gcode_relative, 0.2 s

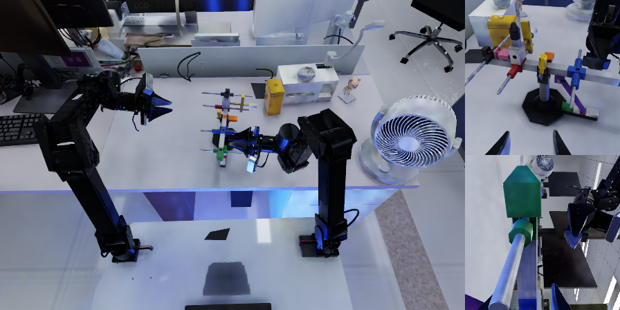R 315 -28 134, 10 99 5, -1 -5 100, 31. L 399 176 217, 15 -93 -35, -99 -16 1, 30. Camera -195 -25 835, 54 0 -84, -3 -100 -1

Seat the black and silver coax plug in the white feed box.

T1 G91 G1 X1.3 Y0.2 Z1.9 A0.2 B-0.5 C0.0 S32.5
T2 G91 G1 X0.0 Y0.0 Z0.0 A0.0 B0.0 C0.0 S31.2
